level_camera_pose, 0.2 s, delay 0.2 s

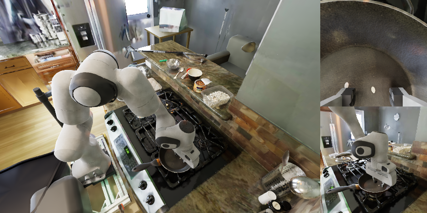R 114 791 388, 0 100 0, 67 0 -74, 40. Camera 872, 0 71 71, 100 0 0
R529698347500600500567500426040

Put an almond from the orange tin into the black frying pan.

R528697347500600500567500426039
